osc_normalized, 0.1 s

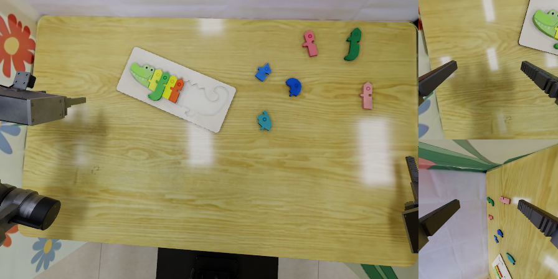R 320 -395 136, 91 -2 -41, -41 2 -91, 82. L 402 374 100, 31 -4 -95, -11 -99 1, 92. Camera 294 -5 626, 6 6 -100, 6 -100 -6

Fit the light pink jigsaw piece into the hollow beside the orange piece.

[0.043, 0.042, -0.028, -0.006, 0.079, -0.001, -0.77, 0.020, -0.065, 0.001, 0.007, 0.005, -0.108, -1.00]
